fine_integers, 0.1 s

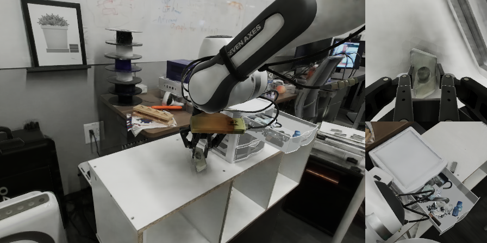R 688 92 28, 10 -6 -99, -50 -87 0, 36. Camera 272 515 393, 70 -59 -40, -61 -79 7
68823,9237,2847,30042,-7993,1807,3633

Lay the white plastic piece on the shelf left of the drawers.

69419,9402,2722,30093,-8147,2244,47
